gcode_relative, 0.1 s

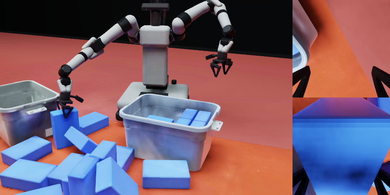R 522 -475 207, 12 -14 -98, 74 67 -1, 89. L 245 429 416, 0 0 -100, -76 64 0, 89. Base. Camera 1972 262 875, -93 -16 -34, -17 99 0

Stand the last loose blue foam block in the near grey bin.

T1 G91 G1 X0.1 Y0.4 Z-3.0 A0.0 B0.0 C0.0 S87.2
T2 G91 G1 X0.0 Y0.0 Z0.0 A0.0 B0.0 C0.0 S89.3
